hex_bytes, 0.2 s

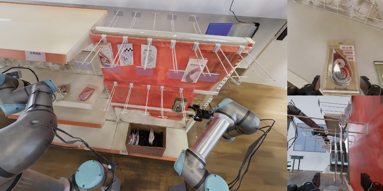R 401 842 547, -98 -18 10, 11 -5 99, 77. L -691 626 549, -19 82 54, 94 -1 35, 77. Camera 1478, 3 77 64, 100 -3 0

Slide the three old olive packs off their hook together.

8017FC99A8008008001E681D80F8E17DE7FC8241D3
